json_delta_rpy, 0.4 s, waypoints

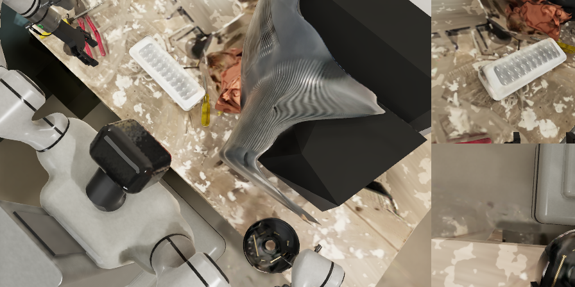R 171 -382 88, 1 0 -100, -10 99 0, 3. L 199 384 132, 20 -51 -84, -57 -76 32, 62. Camera 75 -197 1345, 14 14 -98, 69 -72 0

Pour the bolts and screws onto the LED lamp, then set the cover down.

{"right": {"position": {"x": -3.0, "y": 9.5, "z": 5.2}, "rotation": {"roll": -0.3, "pitch": 0.4, "yaw": 2.7}, "grip": 0.00}, "left": {"position": {"x": 0.1, "y": -0.1, "z": 0.0}}}
